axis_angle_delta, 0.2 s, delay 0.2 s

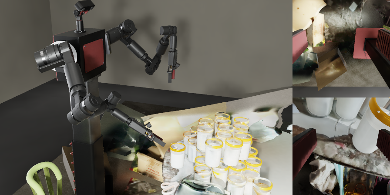R 507 -175 100, 79 25 -57, 44 -87 23, 78. L 369 463 252, -2 -2 -100, 4 -100 2, 86. Camera 981 -1740 959, -32 88 -34, 94 34 0

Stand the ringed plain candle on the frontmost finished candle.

right position: 0.9 -2.2 0.0; rotation: 0.77 0.07 -0.64 7.0; gripper: 8.3
